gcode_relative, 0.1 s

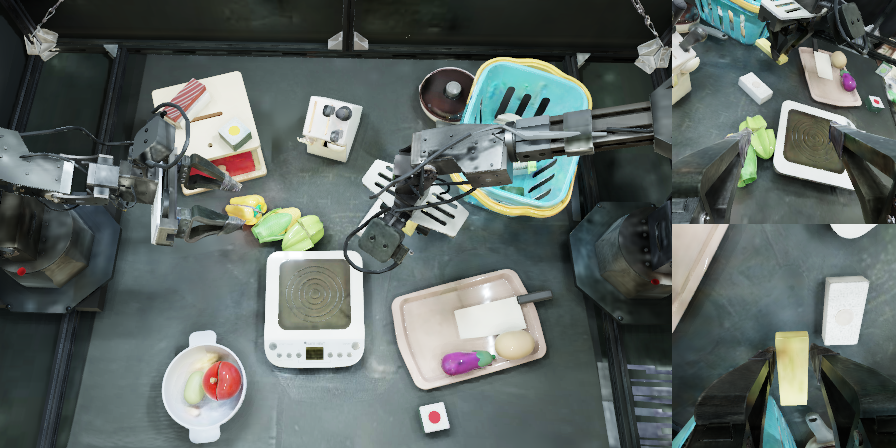R 42 -101 85, -1 -2 -100, 56 83 -3, 24. L 21 155 181, 5 -93 -38, -93 -18 32, 60. Camera -287 18 895, 37 0 -93, 2 -100 1

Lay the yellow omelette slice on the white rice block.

T1 G91 G1 X0.1 Y1.4 Z-1.5 A0.0 B0.0 C0.0 S0.0
